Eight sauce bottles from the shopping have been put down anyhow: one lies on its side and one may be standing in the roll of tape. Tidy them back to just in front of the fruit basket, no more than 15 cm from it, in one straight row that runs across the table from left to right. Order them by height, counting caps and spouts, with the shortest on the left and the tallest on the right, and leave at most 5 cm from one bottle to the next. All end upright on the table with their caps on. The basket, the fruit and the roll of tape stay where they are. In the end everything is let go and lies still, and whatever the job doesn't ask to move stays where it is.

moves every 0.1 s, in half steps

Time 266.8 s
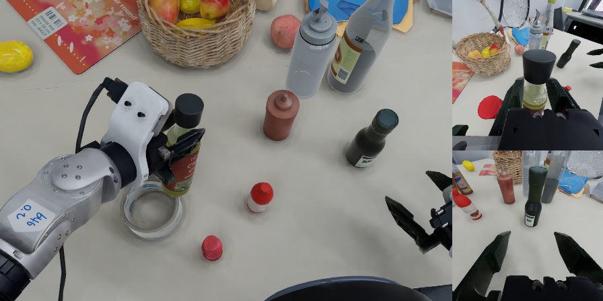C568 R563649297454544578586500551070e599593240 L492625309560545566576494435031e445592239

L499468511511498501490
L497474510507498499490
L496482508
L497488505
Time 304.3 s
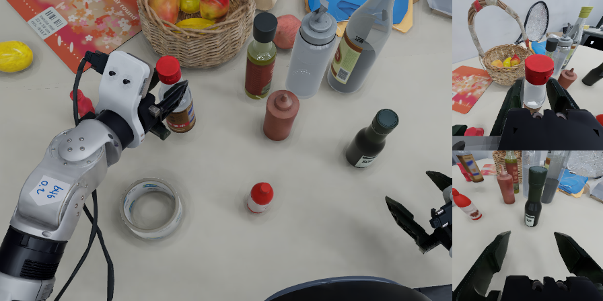C568 R563650297454544578586500551070e599593240 L486627328551531581585497448030e449619248

L548524561494498505490
L550522560495496504490
L543522552497498505490
L541518546
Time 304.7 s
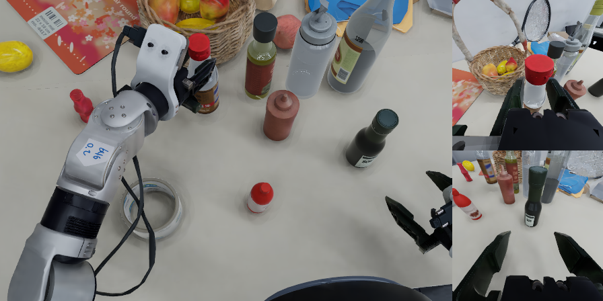C568 R563650297454544578586500551070e599593240 L495629339549532581586496449030e458619258

L538514542499498506490
L535512531
L526520523
L518524516
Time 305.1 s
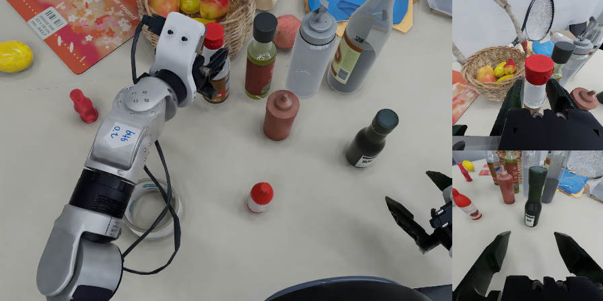C568 R563650297454544578586500551070e599593240 L499632344547533582587497451030e464618262

L519522511
L519516508
L516512505
L514512502
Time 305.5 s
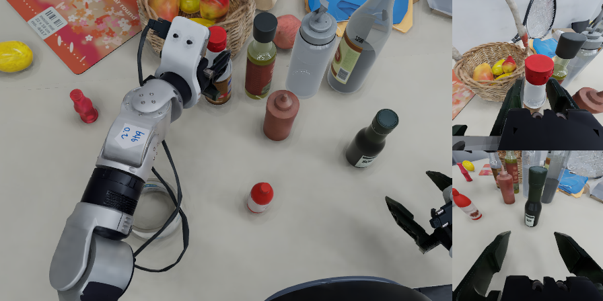C568 R563650297454544578586500551070e599593240 L500636346546533582588497452030e467619263

L514512499
L516516498
L515518496
L513510497
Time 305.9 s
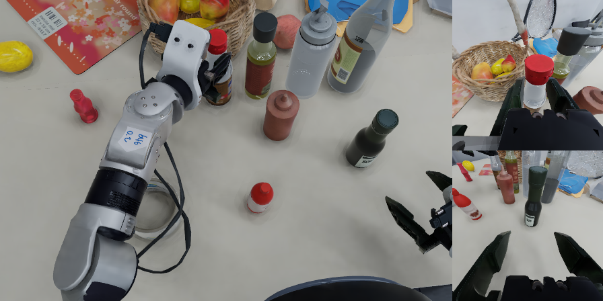C568 R563650297454544578586500551070e599593240 L500637346546533582588497452030e468620263

L513504497
L515506496
L515504496
L515504496
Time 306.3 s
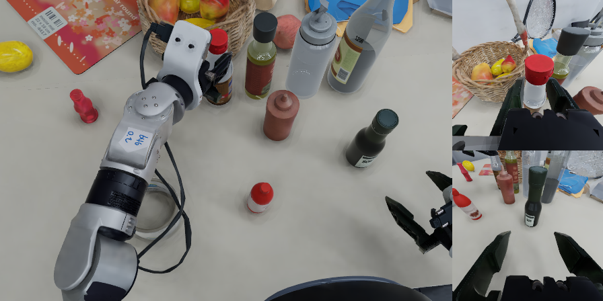C568 R563650297454544578586500551070e599593240 L500637346547532582587498451030e468620263

L510504497
L508504497
L506504498
L503504498
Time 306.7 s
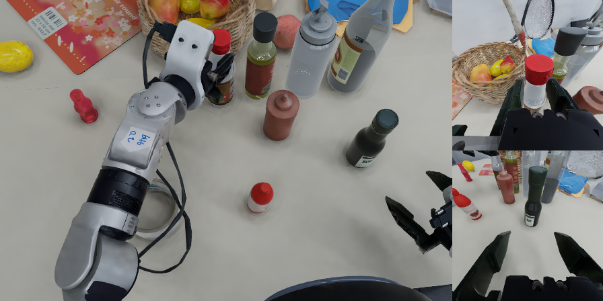C568 R563650297454544578586500551070e599593240 L501637346547533582587499450030e468620263

L502504499
L502504499
L502504499
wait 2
L499502498497498500519
L499502498497498500519
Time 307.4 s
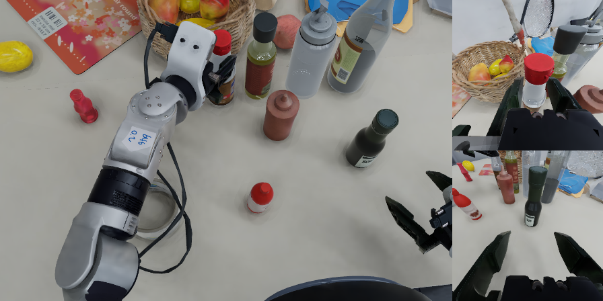C568 R563650297454544578586500551070e599593240 L502638345548534581587498450040e468620263

L500500500500500500513
L497494502
L497496502
L494498502
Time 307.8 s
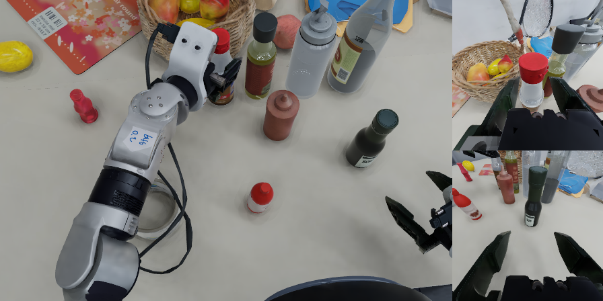C568 R563650297454544578586500551070e599593240 L502638345548534581586499450047e468620263

L496498501
hold
hold
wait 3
L489492483
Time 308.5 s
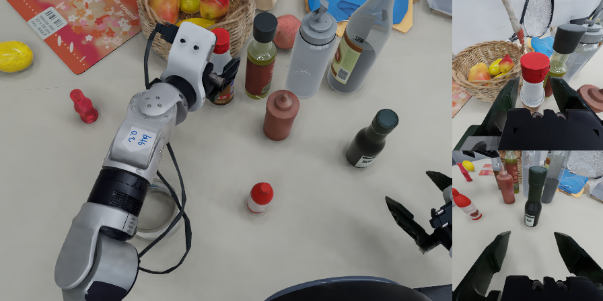C568 R563650297454544578586500551070e599593240 L501638345547534581586499450047e467620262

L479486466
L480490442497502500500
L496496430497506500500
L506502419496510501500
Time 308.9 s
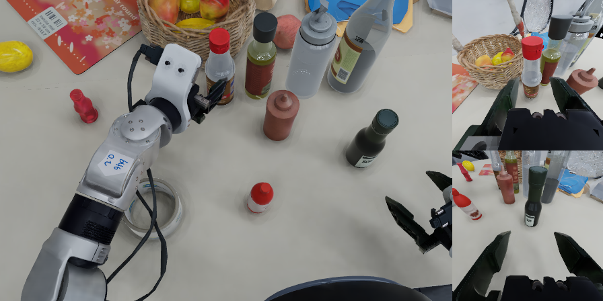C568 R563650297454544578586500551070e599593240 L497639335547537580586500449047e458623255

L508504420494512502500
L509504427494512502500
L506508427492512503500
L507510424492510503500
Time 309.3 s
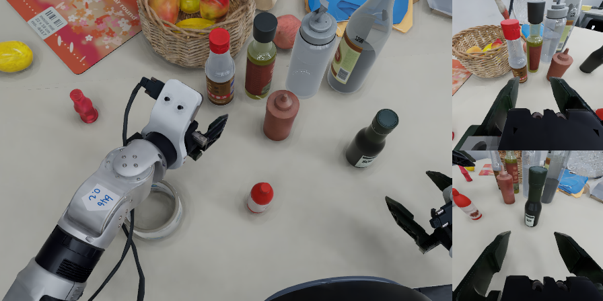C568 R563650297454544578586500551070e599593240 L497642322551542575583500444047e452624247

L505510425492510506500
L508510423492510506500
L505512422492510506500
L507512424491510505500
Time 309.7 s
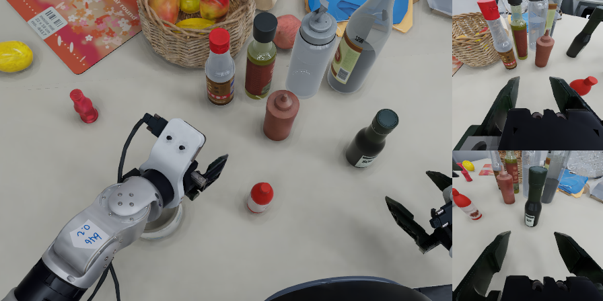C568 R563650297454544578586500551070e599593240 L498645308554549569579500438047e447623239

L513512426491510505500
L520514428491510505500
L519516437492508506500
L520516451492506506500
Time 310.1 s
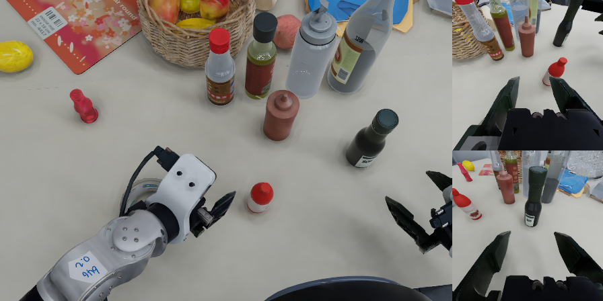C568 R563650297454544578586500551070e599593240 L501647296556553563575500434047e444622234

L520516461494504505500
L519518465492502503500
L517520469492502503500
L514518476494502502500
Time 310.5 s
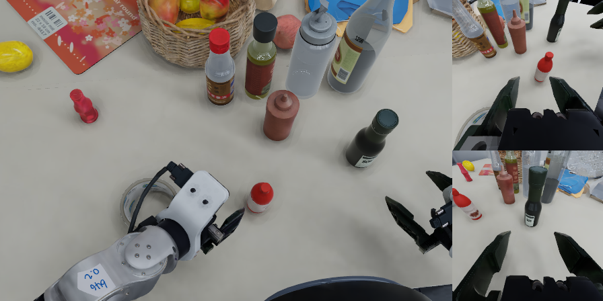C568 R563650297454544578586500551070e599593240 L504648291556556561574500432047e444622234

L512516480494502502500
L511514481494502502500
L509516483494500502500
L510514484
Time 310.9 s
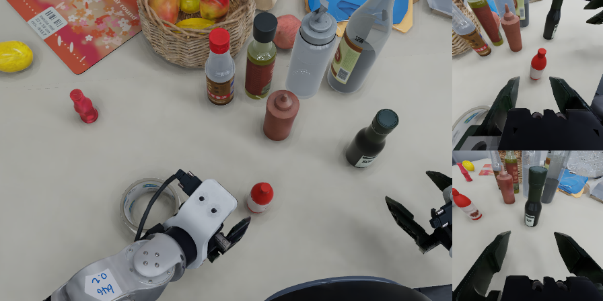C568 R563650297454544578586500551070e599593240 L506650289556557560573500431047e445623234

L510512484494500499500
L506512488493502501500
L503510490
L501510494
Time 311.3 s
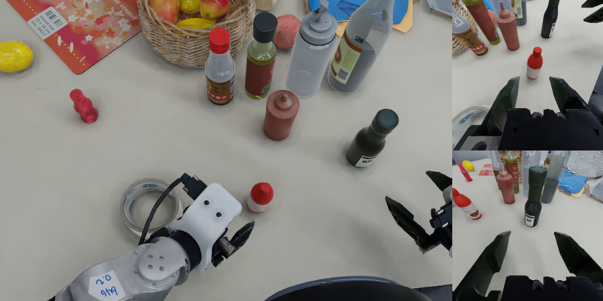C568 R563650297454544578586500551070e599593240 L507650287556558559572500431047e445624234

L499508496
L499506498
L499506498
L499506498
L499504498
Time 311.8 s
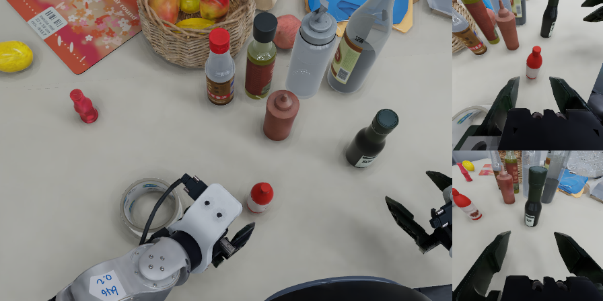C568 R563650297454544578586500551070e599593240 L508651287556559558572499431047e445624234

L499504498
hold
hold
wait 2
L513510513500500500512
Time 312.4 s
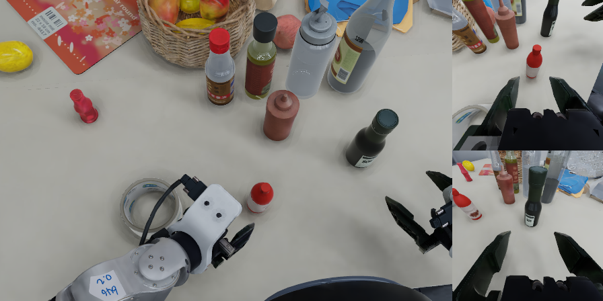C568 R563650297454544578586500551070e599593240 L508651287556559558572498431049e446625235

L527518525500500500512
L520516522501500502508
L514520522
L513518523
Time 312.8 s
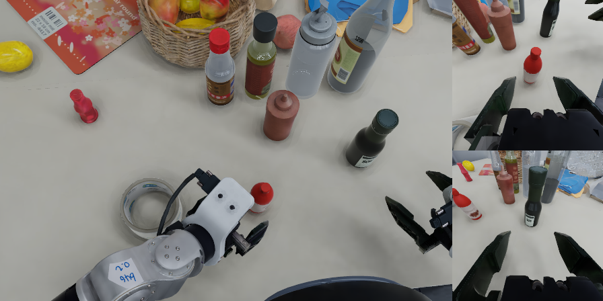C568 R563650297454544578586500551070e599593240 L512654290557559557572497431059e449628238

L520516525
L509510515
L508510514
L507506515
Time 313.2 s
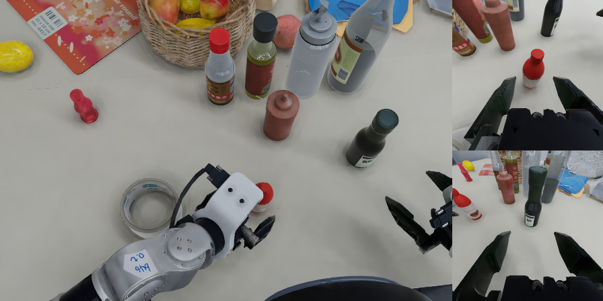C568 R563650297454544578586500551070e599593240 L515657292557560557572497431059e452630241

L509506515
L509504515
L511504514
L511502517
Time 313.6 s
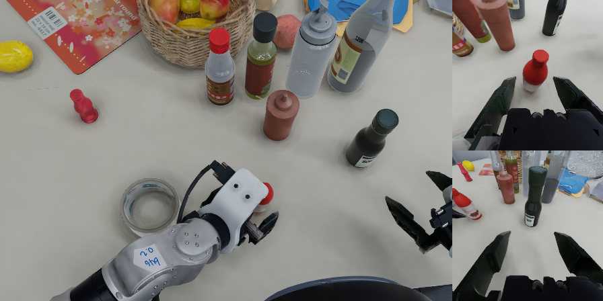C568 R563650297454544578586500551070e599593240 L516659294556560557573497431059e454631242

L507500512
L505496509
L502494506
L502492506
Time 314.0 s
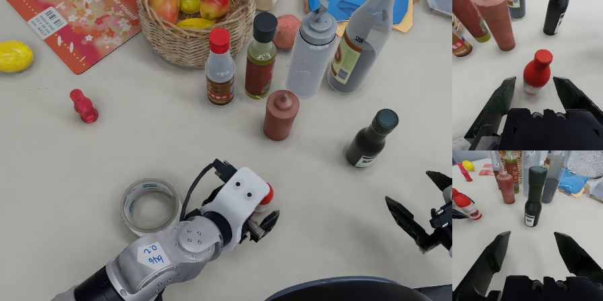C568 R563650297454544578586500551070e599593240 L516660295556561557573498431059e454632243

L504492505
L504492505
L502492503
L502494503
L501496502
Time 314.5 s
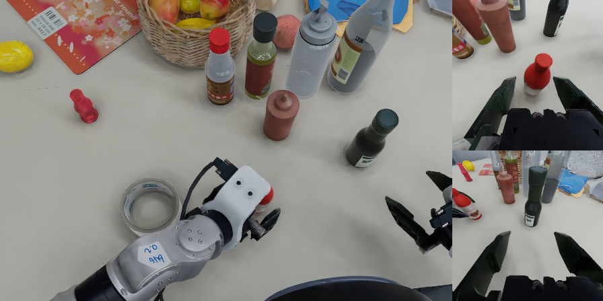C568 R563650297454544578586500551070e599593240 L517659296556560558572499431059e454632243

hold
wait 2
L500498500502500499493
L500498500502500499493
L500500500500500500486
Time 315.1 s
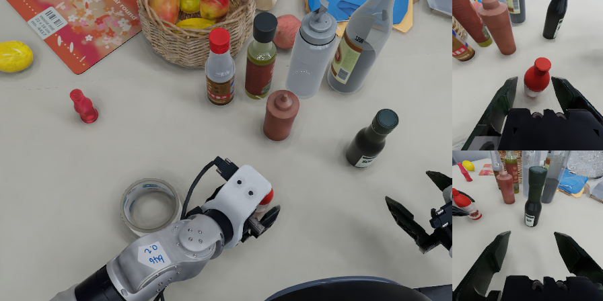C568 R563650297454544578586500551070e599593240 L517658296556559558572499431051e454632243

L497504500498498501486
L497504500498498501486
L499502498498500501486
L499490498500500500486
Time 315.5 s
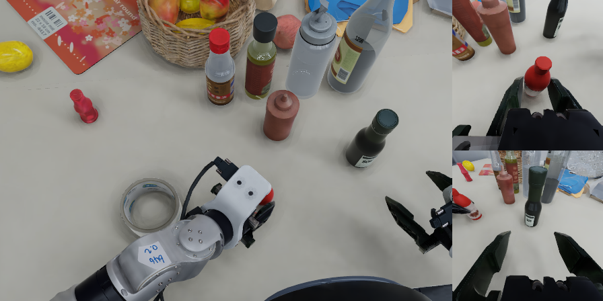C568 R563650297454544578586500551070e599593240 L517659296556559558572499431034e454631243

L500478500500500500486
L500456500500500500486
L501440502500500500493
L502456499499500498493
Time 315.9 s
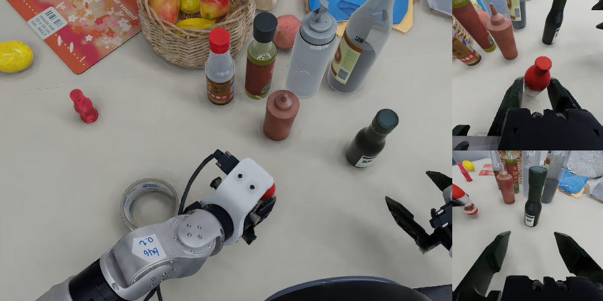C568 R563650297454544578586500551070e599593240 L517652296556559558572499431033e454630245

L499478498499500498493
L497494500
L498496501
hold
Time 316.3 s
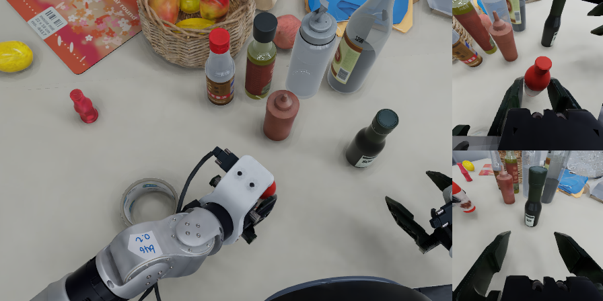C568 R563650297454544578586500551070e599593240 L517650296556559558572499431033e454629246

hold
L474498518500488500490
L449496535500476500490
L439498542500470500490
L436496548502466499490
